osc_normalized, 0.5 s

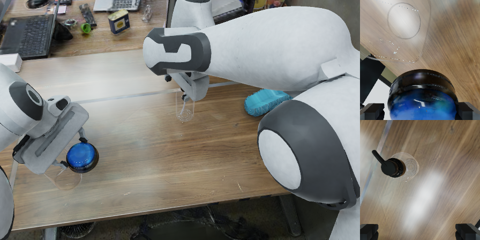R 576 -50 234, -4 16 -99, -89 -45 -4, 78. L 428 254 189, -26 -41 -87, 82 -58 3, 72. Camera 5 27 880, 57 -9 -82, -15 -99 0

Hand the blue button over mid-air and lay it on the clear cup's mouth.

[0.136, -0.086, -0.013, -0.115, -0.033, 0.146, -1.00, -0.031, 0.139, -0.019, 0.005, -0.003, -0.128, -0.71]
